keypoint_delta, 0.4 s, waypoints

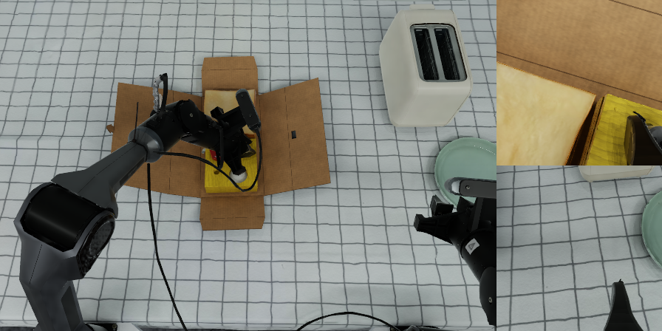R 326 664 215, 7 70 71, 100 -1 -10, 35. L -4 795 381, 52 84 16, 33 -3 -94, 18. Camera 857, 0 92 39, 100 0 0

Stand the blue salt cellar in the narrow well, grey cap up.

R499500500505501500496500501 L501503501492501515504500481
